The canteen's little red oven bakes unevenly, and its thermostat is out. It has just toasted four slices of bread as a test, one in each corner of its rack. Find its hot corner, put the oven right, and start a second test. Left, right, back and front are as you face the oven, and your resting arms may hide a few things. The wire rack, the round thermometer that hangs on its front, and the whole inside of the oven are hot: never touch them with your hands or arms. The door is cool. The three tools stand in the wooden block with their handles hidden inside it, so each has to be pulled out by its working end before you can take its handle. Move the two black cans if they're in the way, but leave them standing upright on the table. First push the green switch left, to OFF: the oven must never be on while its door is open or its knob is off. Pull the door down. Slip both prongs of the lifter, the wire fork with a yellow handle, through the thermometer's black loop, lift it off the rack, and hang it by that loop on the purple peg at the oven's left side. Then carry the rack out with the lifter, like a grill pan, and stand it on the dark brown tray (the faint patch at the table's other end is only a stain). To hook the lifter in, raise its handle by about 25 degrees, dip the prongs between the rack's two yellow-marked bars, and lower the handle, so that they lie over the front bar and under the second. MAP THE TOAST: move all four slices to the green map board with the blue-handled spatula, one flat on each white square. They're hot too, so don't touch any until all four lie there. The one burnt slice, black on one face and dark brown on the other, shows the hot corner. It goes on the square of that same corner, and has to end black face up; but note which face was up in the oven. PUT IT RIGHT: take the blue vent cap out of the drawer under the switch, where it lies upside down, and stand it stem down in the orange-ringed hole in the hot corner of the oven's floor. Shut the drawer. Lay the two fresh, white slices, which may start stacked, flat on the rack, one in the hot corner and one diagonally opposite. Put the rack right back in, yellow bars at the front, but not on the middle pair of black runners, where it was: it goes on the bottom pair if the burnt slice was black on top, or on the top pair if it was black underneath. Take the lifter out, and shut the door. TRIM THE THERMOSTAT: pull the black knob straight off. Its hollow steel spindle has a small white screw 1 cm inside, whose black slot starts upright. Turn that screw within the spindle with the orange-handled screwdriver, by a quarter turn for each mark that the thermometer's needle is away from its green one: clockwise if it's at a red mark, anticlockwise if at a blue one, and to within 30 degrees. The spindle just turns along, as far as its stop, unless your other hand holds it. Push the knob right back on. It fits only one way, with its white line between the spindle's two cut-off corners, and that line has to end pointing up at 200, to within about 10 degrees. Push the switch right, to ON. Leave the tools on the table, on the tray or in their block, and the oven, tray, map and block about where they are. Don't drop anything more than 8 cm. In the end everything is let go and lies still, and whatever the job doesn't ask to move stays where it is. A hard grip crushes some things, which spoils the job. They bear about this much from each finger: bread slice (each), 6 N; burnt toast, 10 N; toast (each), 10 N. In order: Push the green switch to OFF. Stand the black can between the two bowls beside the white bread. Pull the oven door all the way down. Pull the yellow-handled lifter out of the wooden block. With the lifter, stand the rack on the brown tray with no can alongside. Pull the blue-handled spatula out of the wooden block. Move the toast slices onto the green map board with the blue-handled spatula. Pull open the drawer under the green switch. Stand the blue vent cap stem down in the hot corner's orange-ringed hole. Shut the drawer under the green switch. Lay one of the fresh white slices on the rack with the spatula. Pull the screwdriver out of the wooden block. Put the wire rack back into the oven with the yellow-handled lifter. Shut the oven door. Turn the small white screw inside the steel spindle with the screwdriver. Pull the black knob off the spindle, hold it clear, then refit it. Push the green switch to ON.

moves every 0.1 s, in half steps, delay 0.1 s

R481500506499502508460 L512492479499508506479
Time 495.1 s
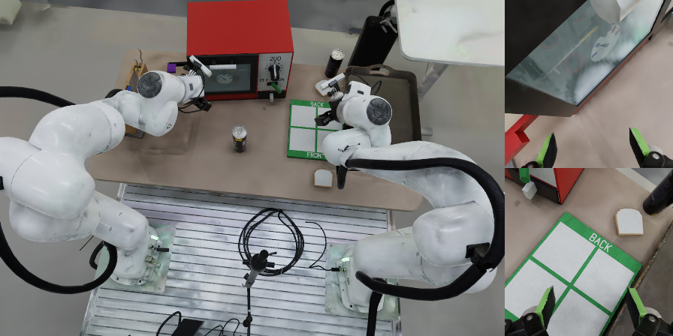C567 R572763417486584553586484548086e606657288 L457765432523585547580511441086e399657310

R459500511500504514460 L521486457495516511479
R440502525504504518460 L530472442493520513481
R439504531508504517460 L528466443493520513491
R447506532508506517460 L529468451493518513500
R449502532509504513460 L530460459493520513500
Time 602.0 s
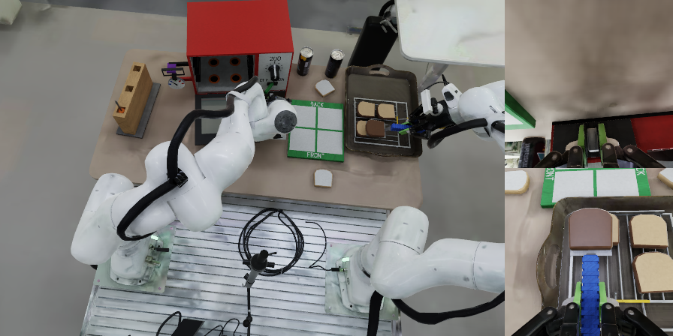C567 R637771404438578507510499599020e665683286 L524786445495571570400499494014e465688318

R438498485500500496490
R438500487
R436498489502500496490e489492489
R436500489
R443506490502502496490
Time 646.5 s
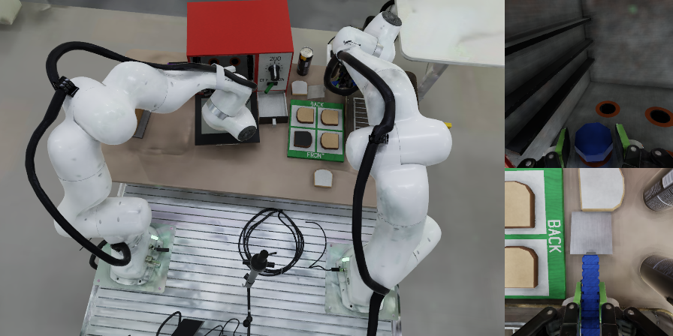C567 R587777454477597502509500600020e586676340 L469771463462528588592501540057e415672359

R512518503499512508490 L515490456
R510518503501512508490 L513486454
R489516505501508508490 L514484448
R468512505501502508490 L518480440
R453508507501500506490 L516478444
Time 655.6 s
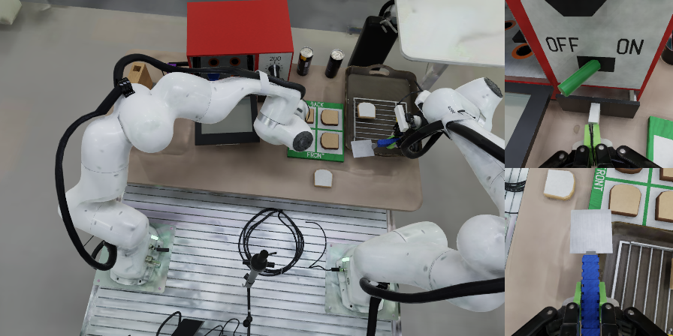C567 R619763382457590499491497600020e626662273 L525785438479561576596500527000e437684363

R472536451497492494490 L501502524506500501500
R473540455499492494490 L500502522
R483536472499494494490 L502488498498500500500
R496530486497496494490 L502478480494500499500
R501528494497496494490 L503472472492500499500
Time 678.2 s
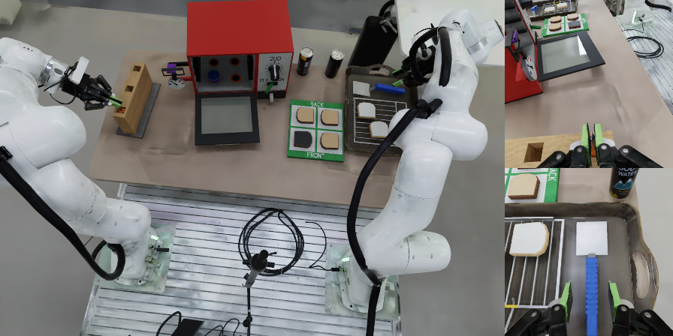C567 R641771459439579505509501600046e622692356 L394750414581557486482501402006e390659330

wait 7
R511504491e506498497
R541512467499500506500e527500493
R579522433498500516500e559502485
R606524402497500525500e588506476
R614520385499500528500e597506465
R601514380503500528500e594504455
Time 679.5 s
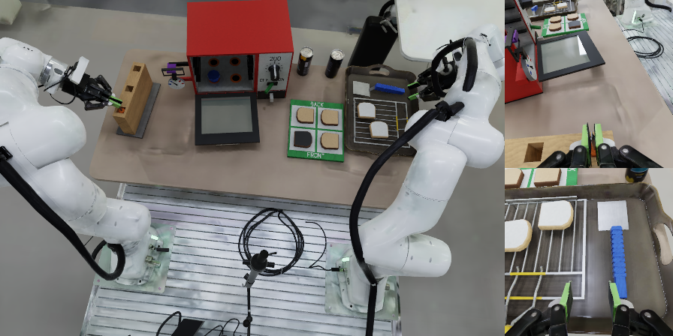C567 R660775440428569504510504599046e634693352 L394750414581557486482501402006e390659330

R588506384507500527500e585502450
R573498393509500525500e575502449
R553494416506500519500e558502457
R529496451503500510500e533500472
R506500485e509500491
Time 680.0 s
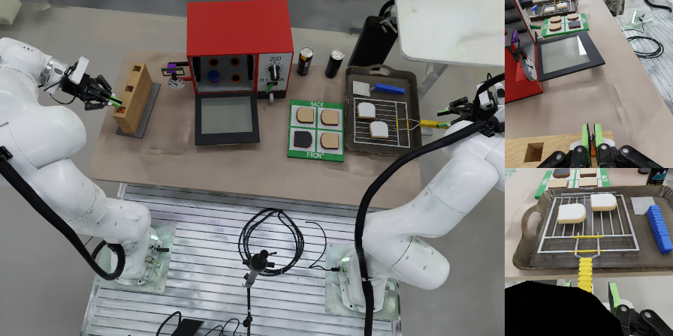C567 R678775416416553509511501599046e651694342 L394750414581557486482501402006e390659330

R496500500
hold
R504502498
R504502498
hold
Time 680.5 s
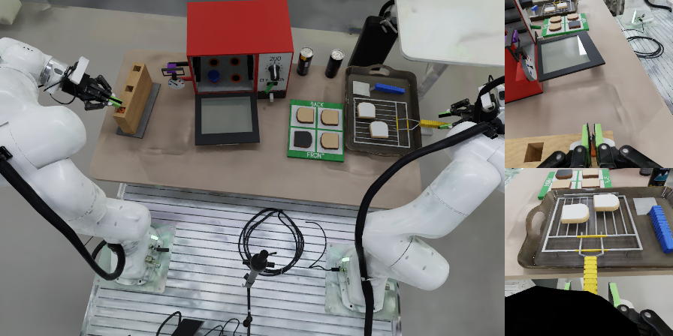C567 R678775416416553509511501599046e651692341 L394750414581557486482501402006e390659330

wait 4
R498494500e498498500
R494480501497498494500e486484500
R488458501494496485500e467466496
R480434500489494477500e447446492
R474416499489496471500e432434483
R473402493490498467500e424428470
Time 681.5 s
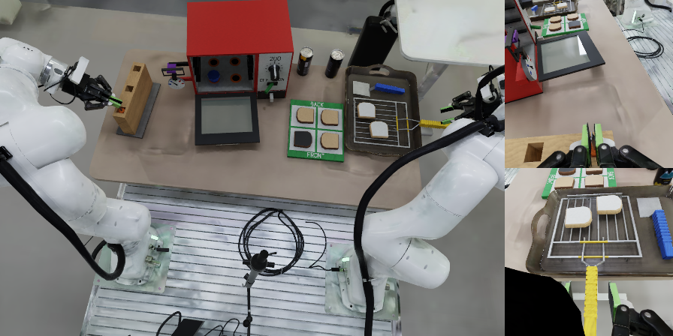C567 R674763416424565502507505600046e642684337 L394750414581557486482501402006e390659330

R470386485494500464500e418420453
R465370478496502464500e416420433
R464364468498506466500e422426416
R465368456503508470500e434434397
R468374443507508475500e452444376
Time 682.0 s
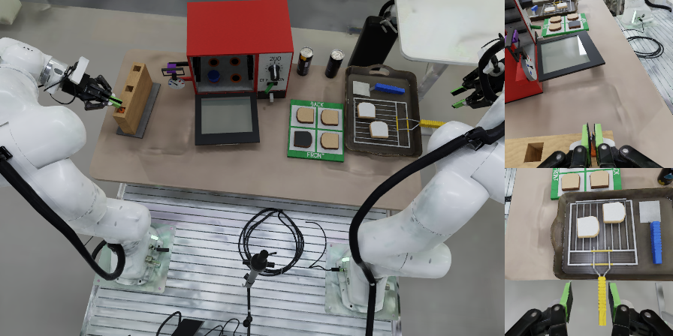C567 R667729410449586502511504599046e625666320 L394750414581557486482501402006e390659330

R473388435510510483500e475458364
R482410432513512489500e499476361
R491442433512512497500e529494360
R495470436511510505500e563512356
R495488438511508513500e591532355
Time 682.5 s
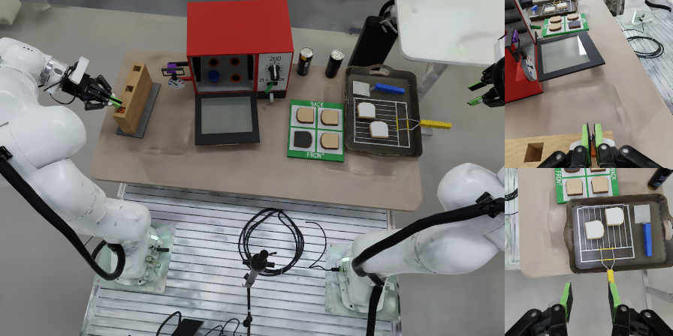C567 R662708395457589515520493598046e625661291 L394750414581557486482501402006e390659330

R499518450508504519500e606550382
R492548479502500520500e603558426
R482566500498498520500e604564456
R477574507498496520500e603572469
R471574507496494521500e597574481
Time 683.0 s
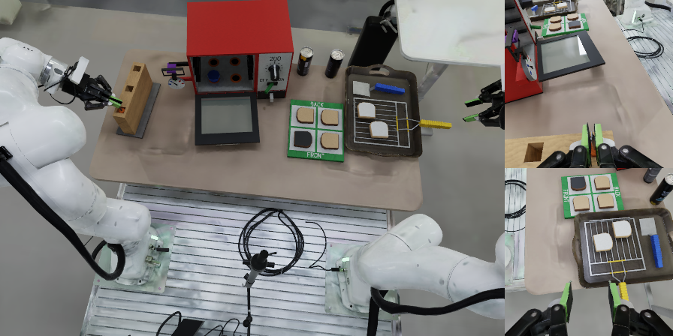C567 R659720388442579517521494598046e648673270 L394750414581557486482501402006e390659330

R467568512494494519500e580566497
R468558516494494515500e563554507
R473544513495496511500e545542507
R485526506497498506500e525526503
R496508500e508510499
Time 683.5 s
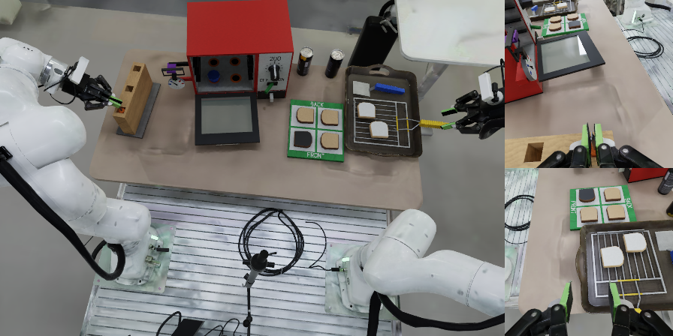C567 R652733391431572511516500599046e664686269 L394750414581557486482501402006e390659330

hold
hold
hold
hold
R518520514500500504500 L500470500
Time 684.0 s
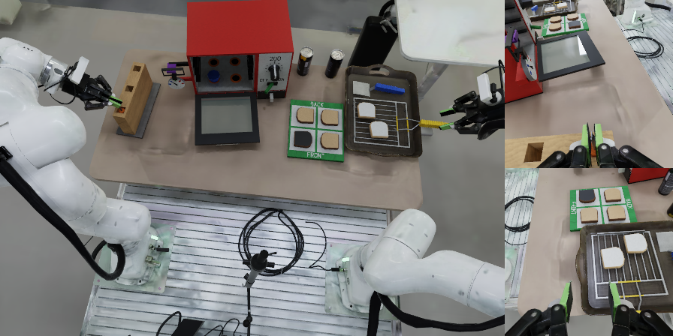C567 R652733391432572511516500599046e666688270 L394750414581557486482501402006e390659329

R533540529501498508500 L500440500
R543554542501496510500 L500418498
R539548544501496510500 L498424498
R540544538501498510500 L500432498
R528530521501498508500 L500454498
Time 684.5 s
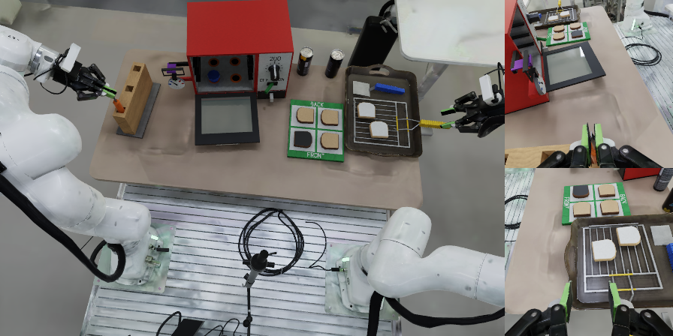C567 R661744399426567511515500599046e672693279 L394733415581557486483501402006e389658324

R527532523501498508500 L500450496
R532536531501498508500 L500442496
R543548540501496510500 L500422498
R527534529501496508500 L500446498
R527530527501498506500 L500468498
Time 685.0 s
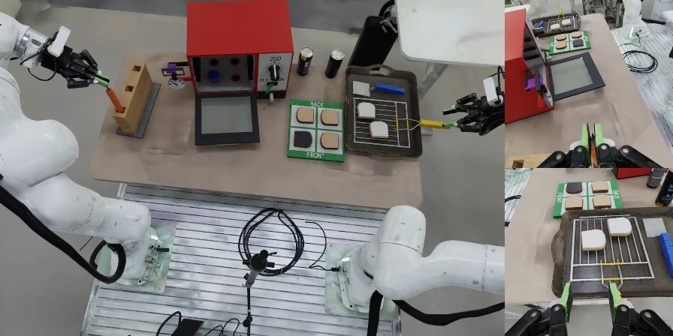C567 R669755406421560510513501599046e678702289 L394718414581558486482501402006e389658320

R533534527503498506500 L502472500
R542550536501496510500 L500458500
R527538529501496510500 L500470498
R521530522501498506500 L500490498
R519526512
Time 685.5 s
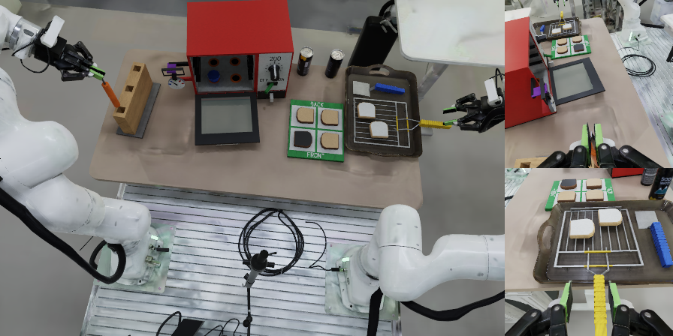C567 R676763413417555509511500599046e682712300 L394712414581557486482501402006e389658320

R520538514500498504500
R512534519501498506500
R507518513
R504512504
R500514498
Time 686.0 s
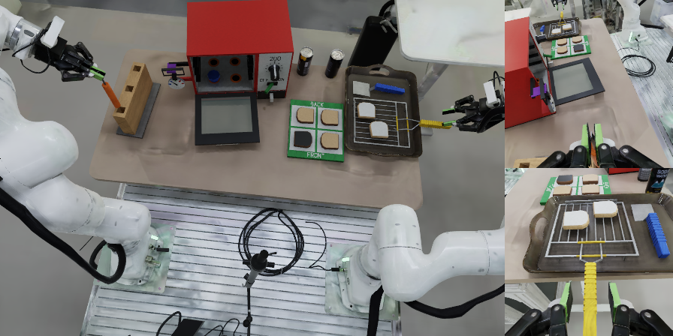C567 R679770415416553509511500599046e683717305 L394713414581557486482501402006e389658320

R496518500
R496518502
R496516502
R498516502
R496516502
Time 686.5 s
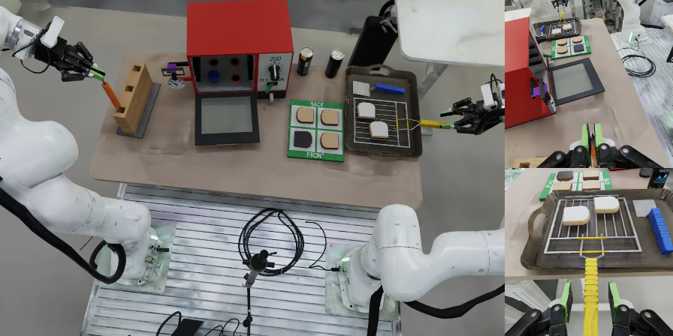C567 R678774415416553509511501599046e684718304 L394712414581557486482501402006e389658320

R498510502
R498504502
hold
hold
R482512502
R466522504
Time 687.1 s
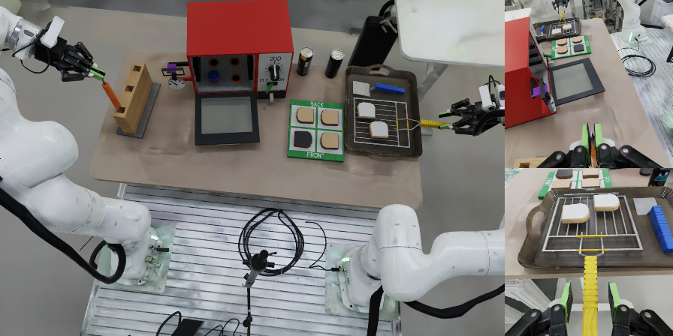C567 R677775416416553509511500599046e684719304 L394712414581557486482501402006e389658320

R468522502
R478516500
R484510500
R478514502
R482510502
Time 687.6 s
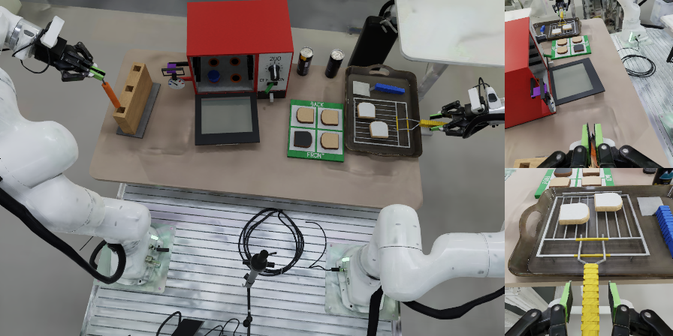C567 R670780416416553509510500599046e684719302 L394712414581557486482501402006e389658320

R488508499
R490508499
R488508501
R486508504
R486508502
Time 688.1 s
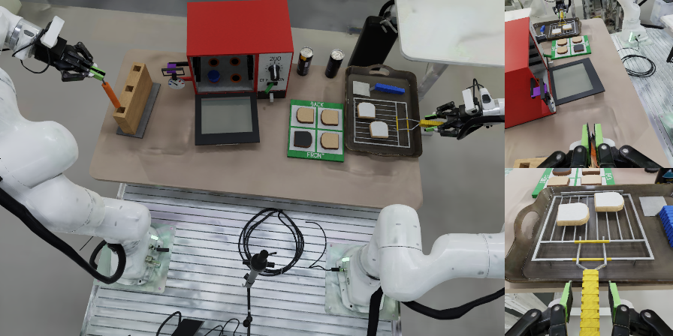C567 R667782417416553509510500599046e684719301 L394713414581557486482501402006e389658320

R492506501500502502460
R498504498500502502460
R502500498500502500460
R498500500500500500468
R498500500500500500477
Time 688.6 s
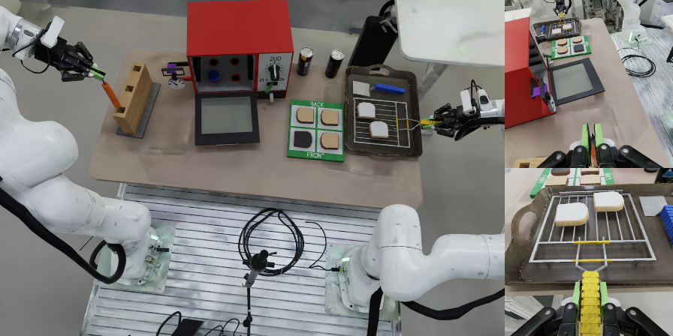C567 R666782417416553510511500599020e684720301 L394712414581557486482501402006e389658320

R500500500500500500480
R500500500500500500480
R500500500500500500480
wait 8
R500494500500500502490
R500490500500500504490
R500462500
R500436500
R484418500500498498490
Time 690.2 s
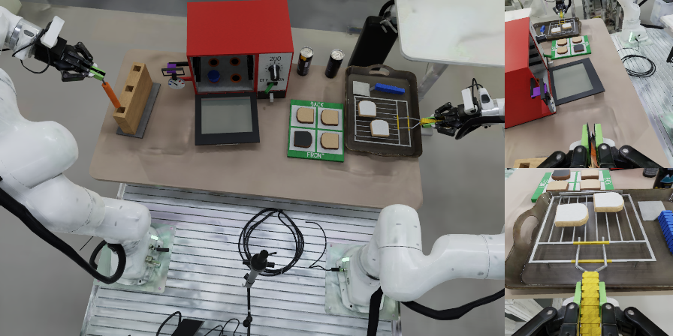C567 R666776417415552510511500599020e684718301 L394712414581557486482501402006e389658320

R470418497500496496490
R436432501500492498490
R418442501500490502490
R418456501498490502490
R434462503500494500490
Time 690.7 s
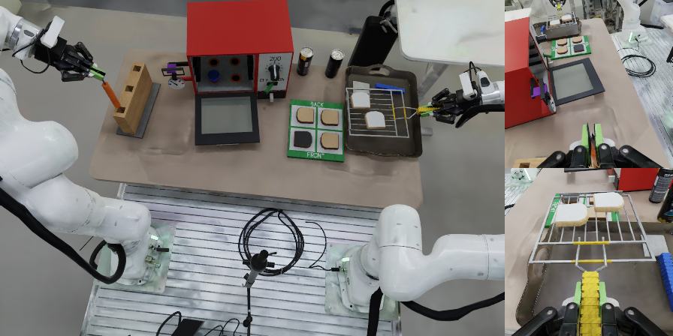C567 R650760417415553503504500600020e681710300 L394712414581557486482501402006e389658320

R446464502500494500490
R432456499500494502490
R418450501500494502490
R410442502500494500490
R412442502500494500490
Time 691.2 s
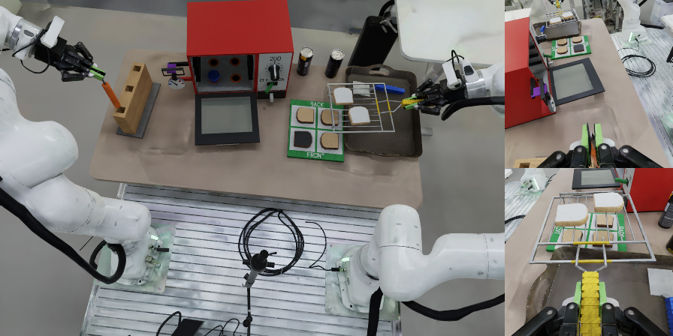C567 R632749418415553498497500600020e679704301 L394712414581557486482501402006e389658320

R416440501
R416442503500498500490
R418440501
R418436501
R418436501
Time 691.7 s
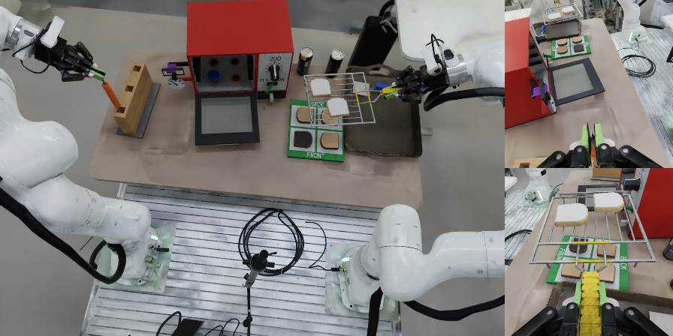C567 R610733418416553495494500600020e675697302 L394712414581557486482501402006e389658320

R417438499
R417438499
R417436499
R417434499500504500490
R420434501
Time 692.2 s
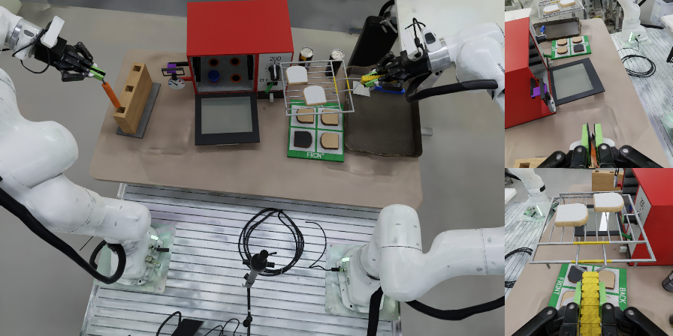C567 R588717418416553496495500600020e670690304 L394712414581557486482501402006e389658320

R419436499500506500490
R419436499500506502490
R419434497500508502490
R419434497500508500490
R419434497500510500490
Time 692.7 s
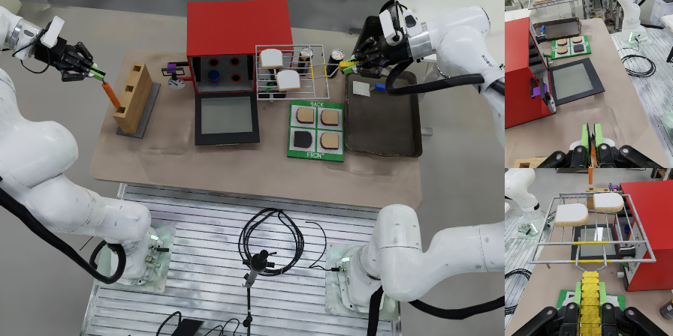C567 R567701417416553500500500600020e663683305 L394712414581557486482501402006e389658320

R419434497500510500490
R419434495500512500490
R419436495498514500490
R417436495500514500490
R419436493500514500490
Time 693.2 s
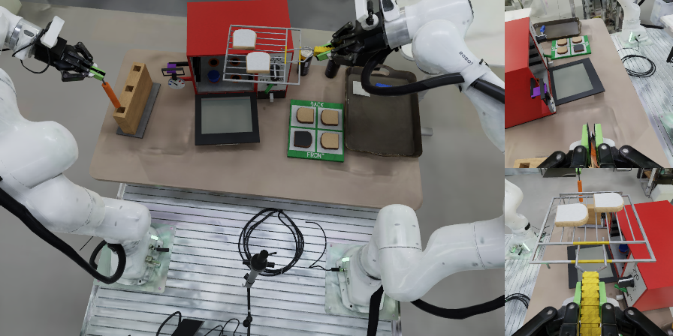C567 R545685416416554509511501599020e653674305 L394712414581557486482501402006e389658320

R419436491500516500490
R419438491500518500490
R416442489500522500490
R416442487498524500490
R426452486500522500490
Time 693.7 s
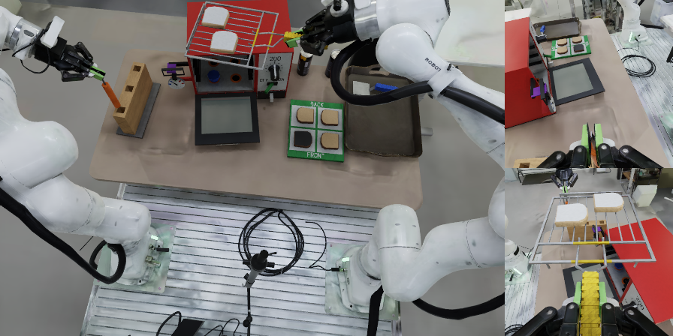C567 R523671413419555523528501596020e641667303 L394712414581557486482501402006e389658320

R436460487500520498490
R447468490500520498490
R444470486500522498490
R438474483500524500490
R442478482500524500490
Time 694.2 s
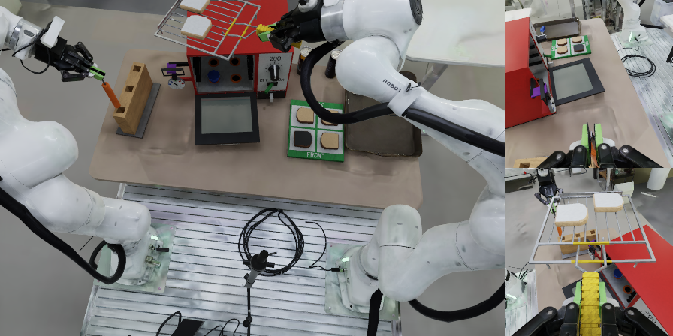C567 R506663409426556536545502589020e628661298 L394712414581557486482501402006e389658320

R443486478500528500490
R445494476500532498490
R453498477502526498490
R459508478502528498490
R463516476500534500490
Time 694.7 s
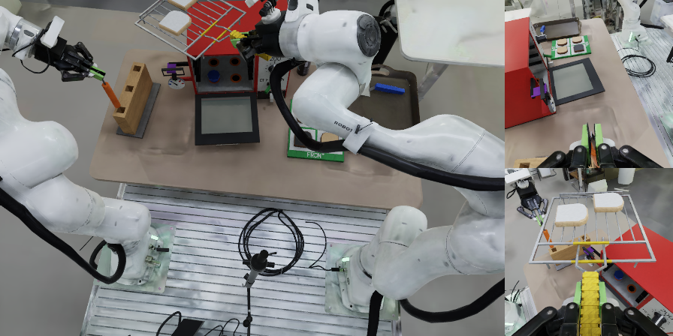C567 R493663403437557552565502576020e618658293 L394712414581557486482501402006e389658320

R467514475502524500490
R469526475502522500490
R484534482500528500490
R477536470502526498490
R479538470502522500490
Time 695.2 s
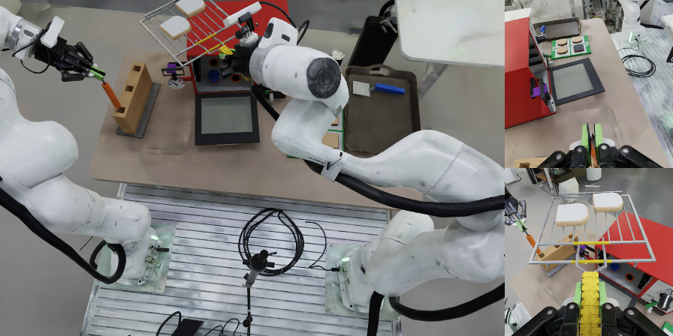C567 R484673395451559565581502559020e612658288 L394712414581557486482501402006e389658320

R494542481502526500490
R489552471502526498490
R488554467502522498490
R498552478502522500490
R500556478502520500490
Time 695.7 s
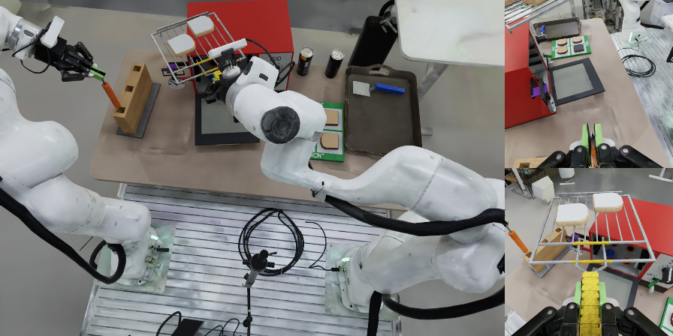C567 R482687389466559573591501541020e608658285 L394712414581557486482501402006e389658320

R497558474502520500490
R499556476502520500490
R502558478502518500490
R504558477502516500490
R506556479502516500490
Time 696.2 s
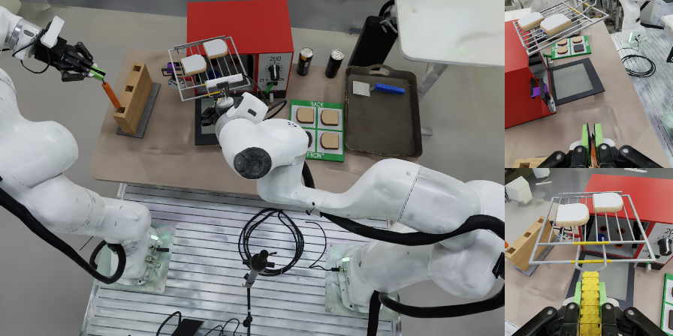C567 R483704382479560577597500525020e604658284 L394712414581557486482501402006e389658320

R504556479502516500490
R502554482502514500490
R504548483502514500490
R504540485502512500490
R503530488502508500490
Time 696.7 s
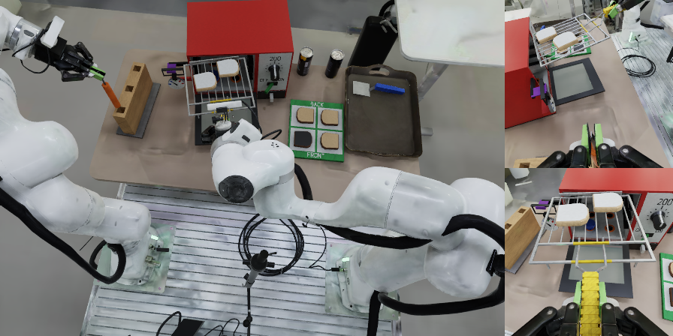C567 R484719377490560579599500513020e601658285 L394712414581557486482501402006e389658320

R499516494502506502490
R502514496
R502512496502504500490
R501514494
R499510494502504500490
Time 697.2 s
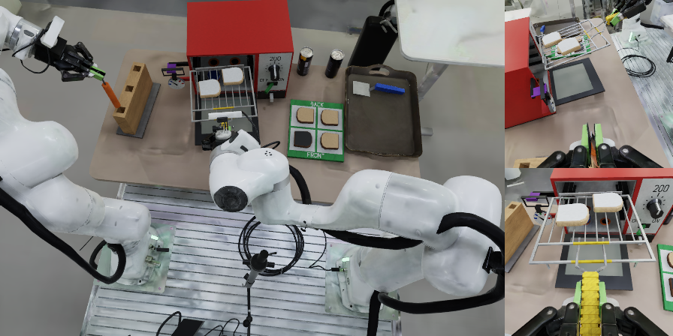C567 R485724375493560580600500509020e600658285 L394712414581557486482501402006e389658320

R500506496502504500490
R500508496
R498508496502504500490
R500504498
hold
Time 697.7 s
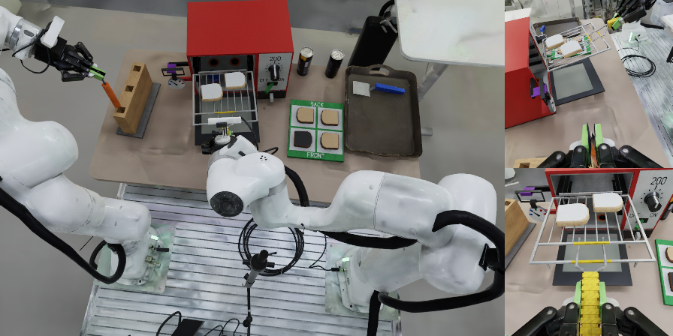C567 R485728374496560580600499506020e598658286 L394712414581557486482501402006e389658320

R498492502
R498492502
R498494502
R500496500
hold
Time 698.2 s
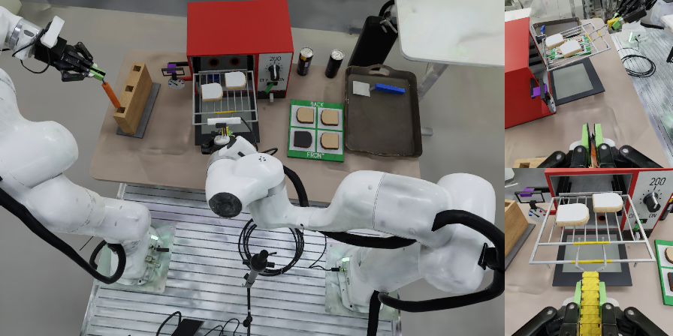C567 R485727374496560580600500506020e598658287 L394712414581557486482501402006e389658320

hold
R498504518
R496510537502502500490
R492516551
R487516550502502502490
R491510549504500502490
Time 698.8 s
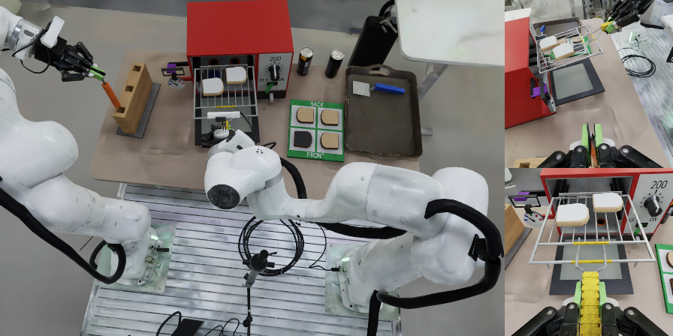C567 R484729382497559581600500504020e595658291 L394712414581557486482501402006e389658320

R494508551
R494510555504500502490
R494508555
R493506531
R495504527502498500490
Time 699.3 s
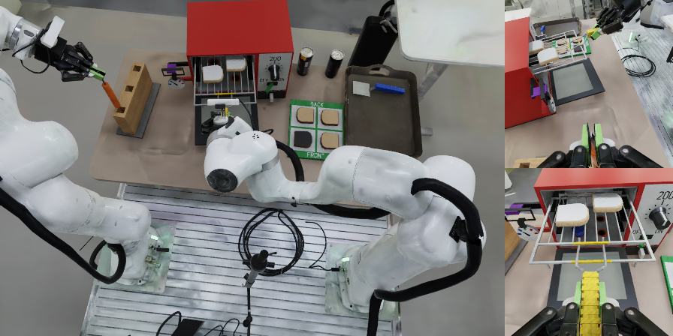C567 R483732395497556583600500504020e591659298 L394712414581557486482501402006e389658320

R497502527
R496506533
R495506527
R496502517502500500490
R498502514
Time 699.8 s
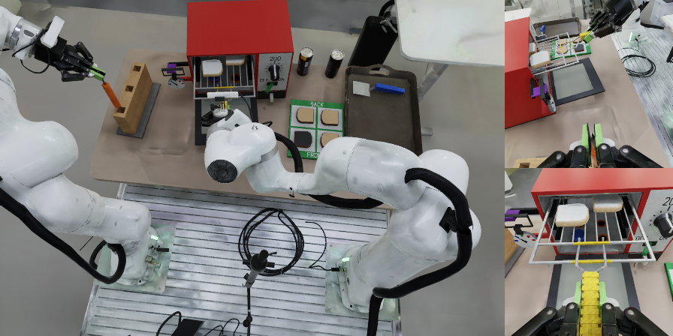C567 R483732400497555584600499504020e589660301 L394712414581557486482501402006e389658320

R498504516
R496504519
R496502517
R498502514502498502490
R497502508
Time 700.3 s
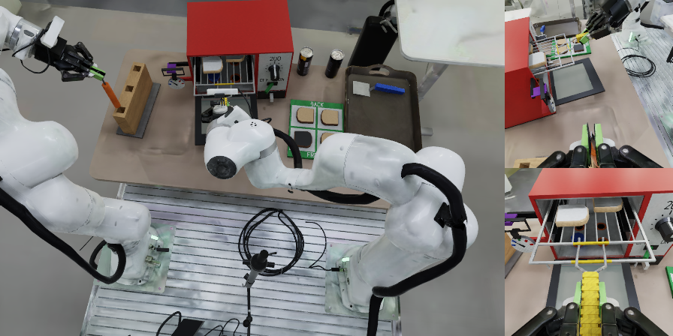C567 R482733404497554584600500504020e588660303 L394712414581557486482501402006e389658320

hold
hold
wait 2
R501498474 L512472503
R502496447 L523444504500496500495
R507494435 L529426505
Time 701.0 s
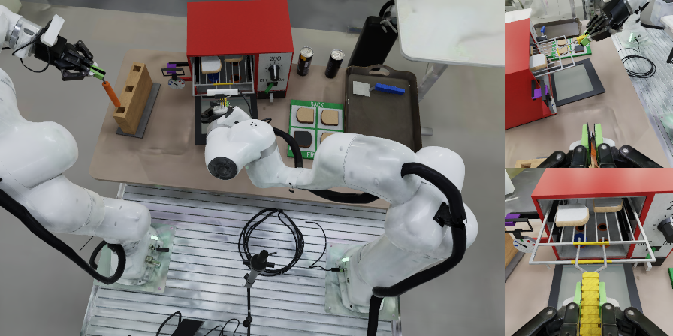C567 R482733400495553584600500505020e588660302 L396707415581557487483501401006e389658319

R510494447 L527430503498494500495
R508498459 L527436507
R505500473 L521456506
R505496469 L525458505500496500495
R507498469 L533452508500494498495
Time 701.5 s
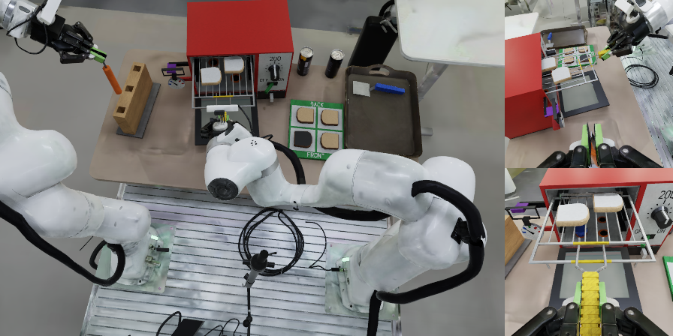C567 R482732390496553585600500505020e592659296 L402693416581558489487500401006e389658315

R506498459 L545436511500494500495
R505498471 L527460509
R505498489 L536476514500494500495
R504500504 L550476519500492498495
L569466521500492498495
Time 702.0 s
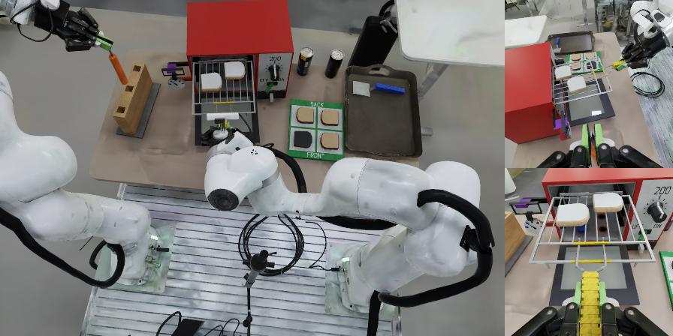C567 R483731384496553585600500505020e593658293 L413683419581558494492500400006e390658313

L542478514
L540492518500496500495
L553494520500494500495
L577494526500492500495
L548496517
